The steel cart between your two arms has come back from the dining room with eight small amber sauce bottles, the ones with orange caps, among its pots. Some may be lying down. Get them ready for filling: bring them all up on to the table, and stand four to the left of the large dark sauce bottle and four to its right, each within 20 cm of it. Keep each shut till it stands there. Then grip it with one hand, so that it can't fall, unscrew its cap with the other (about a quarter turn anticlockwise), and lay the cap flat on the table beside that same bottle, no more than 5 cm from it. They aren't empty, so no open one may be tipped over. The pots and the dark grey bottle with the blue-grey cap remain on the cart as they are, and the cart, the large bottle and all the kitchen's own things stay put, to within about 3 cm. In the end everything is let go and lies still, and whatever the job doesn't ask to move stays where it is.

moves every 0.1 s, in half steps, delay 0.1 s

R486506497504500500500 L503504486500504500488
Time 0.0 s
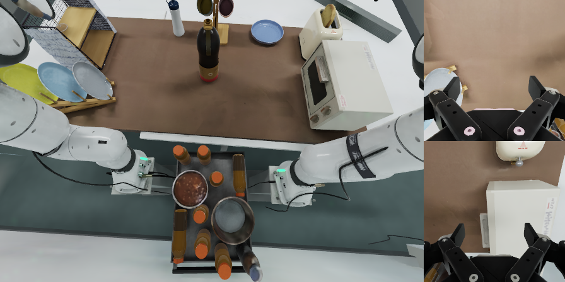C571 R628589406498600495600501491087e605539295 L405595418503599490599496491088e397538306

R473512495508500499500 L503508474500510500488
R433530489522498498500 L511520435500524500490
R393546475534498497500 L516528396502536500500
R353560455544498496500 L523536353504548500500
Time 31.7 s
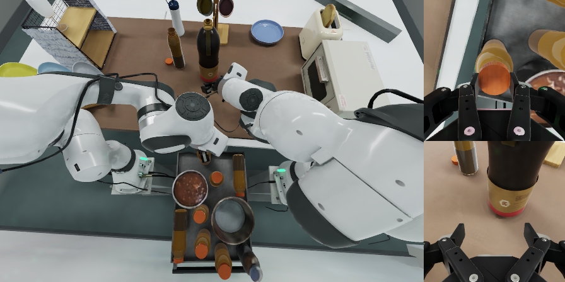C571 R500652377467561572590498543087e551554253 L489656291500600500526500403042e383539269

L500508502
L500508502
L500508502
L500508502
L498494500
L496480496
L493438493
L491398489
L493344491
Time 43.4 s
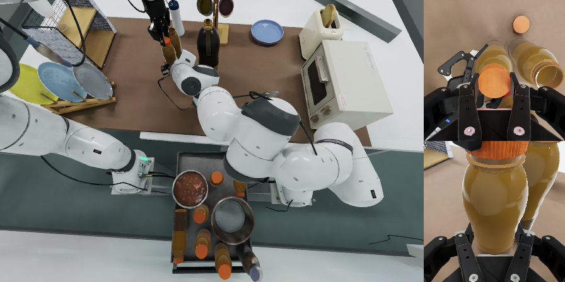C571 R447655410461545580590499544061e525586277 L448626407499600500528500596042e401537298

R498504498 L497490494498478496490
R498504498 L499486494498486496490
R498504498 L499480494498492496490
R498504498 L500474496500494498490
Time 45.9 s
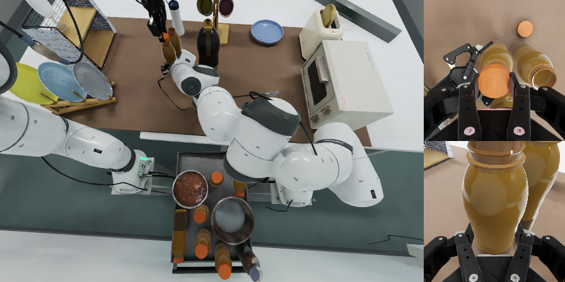C571 R447655410461545580590499544061e525586277 L448621406500600499518501598042e401537297

R498504498
R498504498500502498527 L488500501
R498504498500502498527 L476500500500498498490
R505504487500502498527 L440498500500496496490
R507498473500500500520 L409498499500494496490
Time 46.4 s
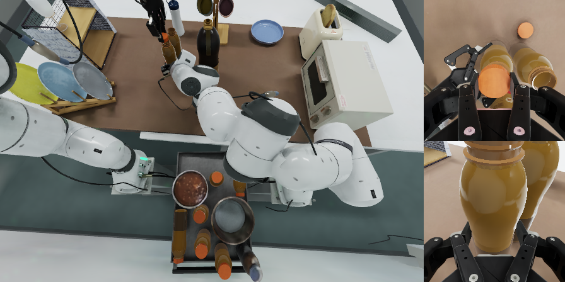C571 R448657411463546581590497543080e525587276 L446621406500600499516501599042e400537296

R520482438500498502508 L397506498501494494490
R538472404 L397514494501494494490
R561462365494500505500 L427544493501494494490
R578458337488500503500 L453572495501494494490
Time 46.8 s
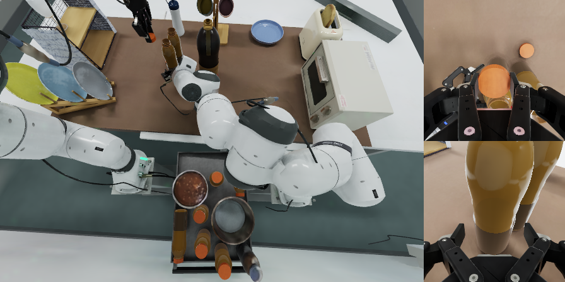C571 R451659402463546581589494544087e526586268 L430622406502600499510501600042e398536293

R604460333482502504500 L479612496501494494490
R624464337476502502500 L494644499499492494490
R654474370472502503500 L500664500499490494490
R673484400468500501500 L503678506497490494490
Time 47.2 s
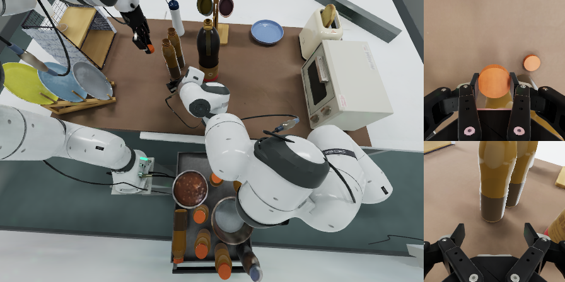C571 R464653383466548580590493543087e533577252 L428639404505600500505500600042e398536294

R675496438468498499500 L507676511498492496490
R667508461468496497500 L514670515498494498490
R628516469470494499500 L516640516
R589520469474492503500 L520612516
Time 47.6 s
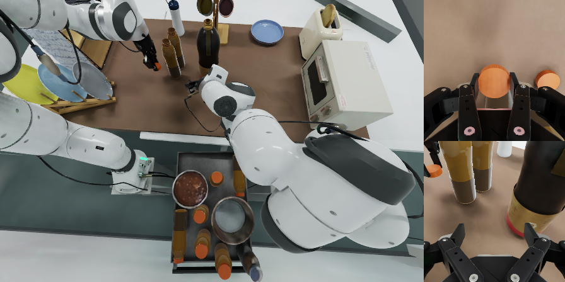C571 R488649381470555578591493540087e543564249 L428664404507600500500500600042e400538303

R547522463478492504500 L518578516
R518522460484492504500 L516554516
R504520459486492503500 L512532515
R500518462488492503500e532470517 L509520513
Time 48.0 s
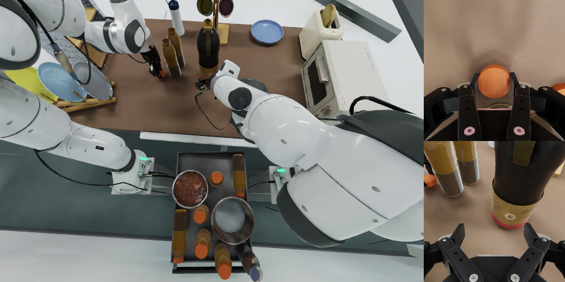C571 R494650381469558575591496541087e548557253 L429673404507600500499500600042e402539310

R502518464488492503500 L509514513
R505518465488492503500 L509512513
R503514470490494505500 L509512513
R500510478490496505500 L509512513
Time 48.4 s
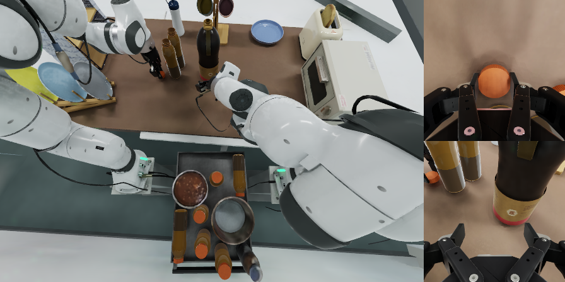C571 R494651378468560573590496543087e549556253 L429673404507600500499500600042e402540310

R497504486492498505500 L509512511
R495498494 L509510511
R496496500 L507506511
R498496504 L503502510
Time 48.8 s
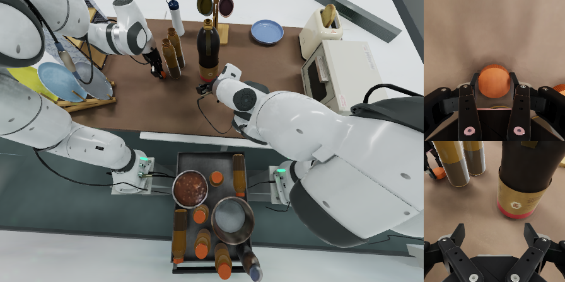C571 R494652376465562570590500544087e552553255 L430674405507600500500500600042e403540312

R500498504 L501500506
R501500506
R501500506
R501500506 L496500498
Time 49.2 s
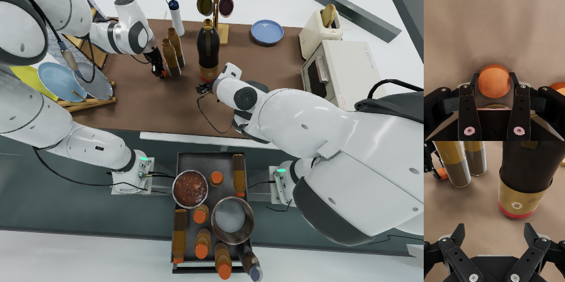C571 R494652376465562570590500545087e552552256 L431674406507600500500500600042e403540313

R501500506 L496500496
R501500506 L496500496
R503500506 L498500496
R500500504 L498500496
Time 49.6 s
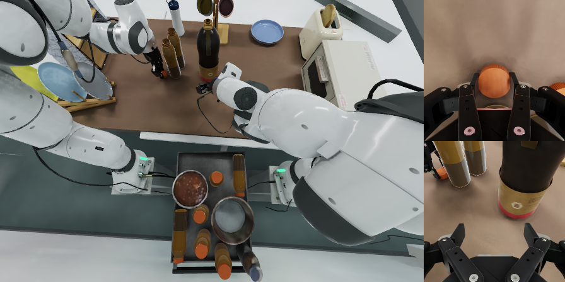C571 R494652376465562570590500544087e552552256 L431674406507600500500500600042e403540313

R500500504
R500500504
R500498504 L498500496500500500520
R498498504 L500500496500500500520
R498498504 L500500496500500500520
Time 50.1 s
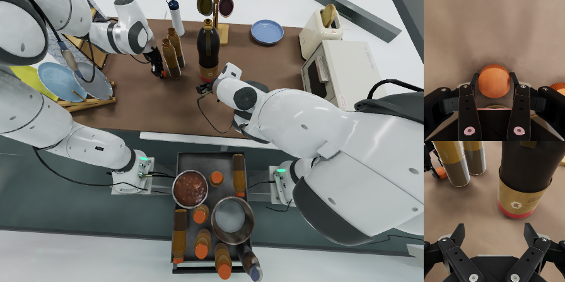C571 R494652376465562570590500544087e552553256 L430674406507600500500500600050e403540313

R498498504 L500500496500500500512
R498498502
R496498502
hold
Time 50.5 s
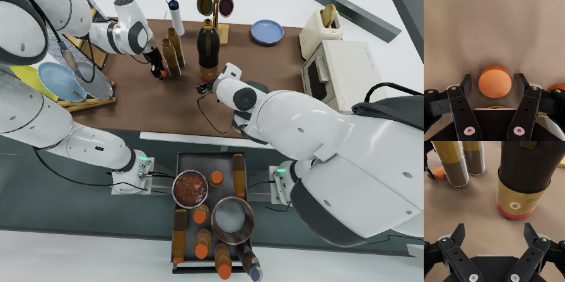C571 R494652377466562571590498544087e552553255 L430675406507600500500500600062e403540313

hold
hold
hold
hold
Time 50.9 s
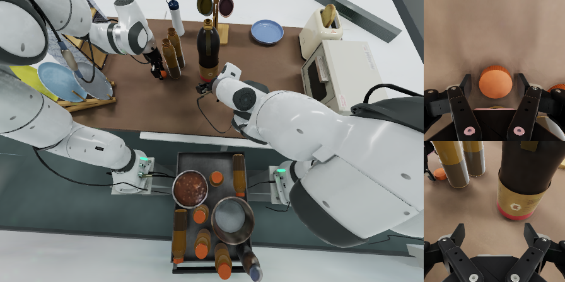C571 R494652377466561571590499544087e551554255 L430675406507600500500500600062e403540313

L500482500
L498466500
L491446487
L483428476
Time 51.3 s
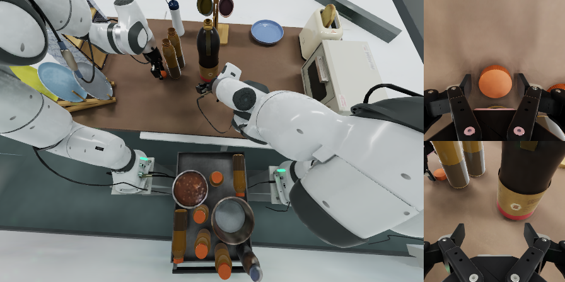C571 R494652377466561571590499544087e551554255 L430674406507600500500500600062e402540311

L465418437
L448416401500502500500
L439416357500512502500
L438412329502522502500
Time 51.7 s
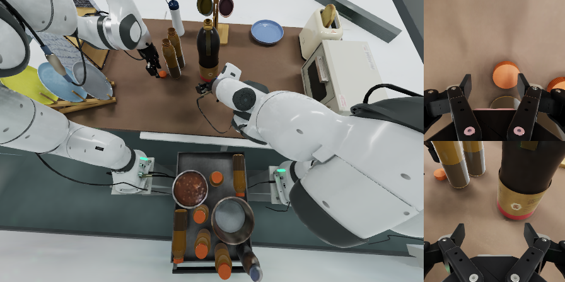C571 R494652377466562571590499544087e551554255 L427664397508600498502502600062e399538298

L453408312504540502514
L464406305506554503514
L480408305508568503512
L494412308511578505500
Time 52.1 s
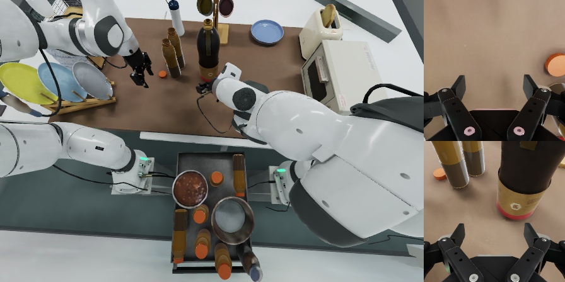C571 R494652377466562571590499544087e551554255 L423652371509599493526504596076e390540270

L503416311513584505500
L503420315515588507500
L506428318515588505500
L506434322517590504500
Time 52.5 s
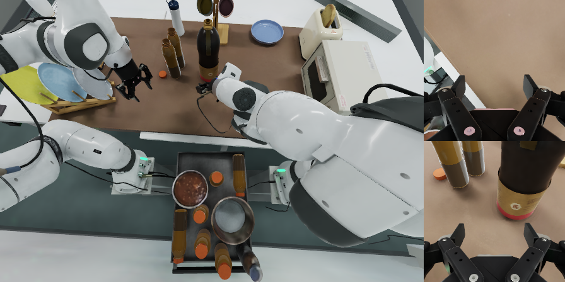C571 R494652377466562571590499544087e551554255 L427640343506599490566503575076e375554243

L512442324516590502500
L520450325516590500500
L533460326516590498500
L539468327516590498500
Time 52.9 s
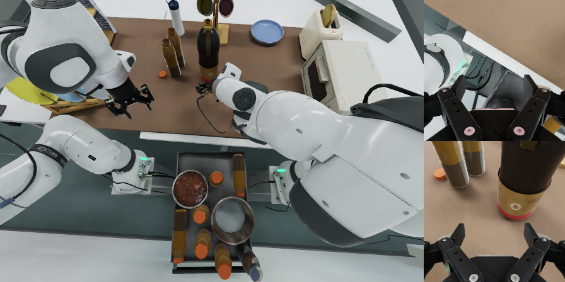C571 R494652377466562571590499544087e551554255 L432631315501600490594502535076e355574233

L545476331514592497500
L549482334512592497500e390552582
L556488338510592499500e417510593
L562490339510592499500
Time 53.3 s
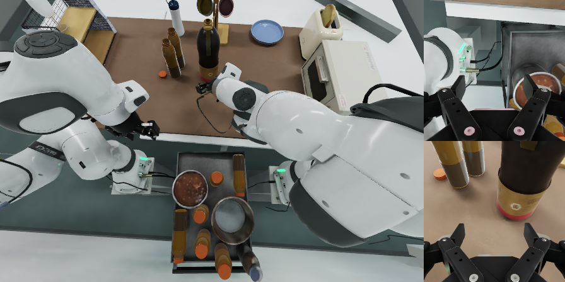C571 R494652377466562571590499544087e551554255 L441629288500600493599499487076e338585241

L572496340510592499500
L585502345508590501500
L597510347506590503500
L605518347505590506500
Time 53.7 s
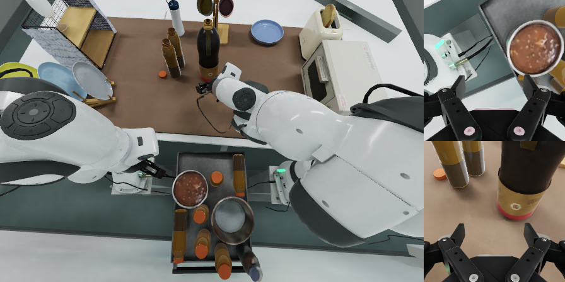C571 R494652377466562571590499544087e551554255 L451630264503600498582496442076e333579253

L613526344503590508500e619338528
L617534341503588508500e645342517
L618538339503588508500
L620538337501588508500
